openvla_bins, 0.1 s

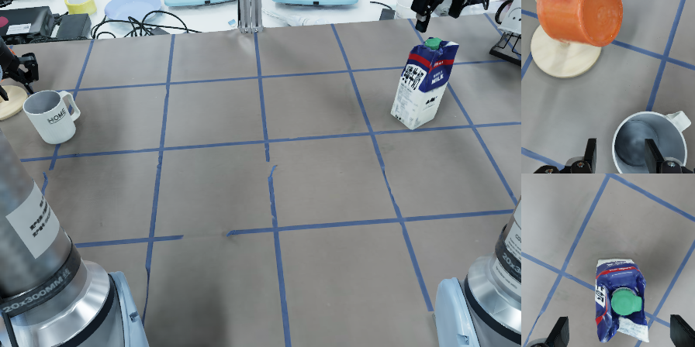R 347 -295 815, 3 64 77, 84 -43 32, 88. L -513 -173 873, -13 33 93, 91 -34 25, 46. Camera 688, -3 -64 -77

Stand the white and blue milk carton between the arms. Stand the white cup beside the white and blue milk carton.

129 133 135 128 129 129 255 127 133 133 128 128 128 132
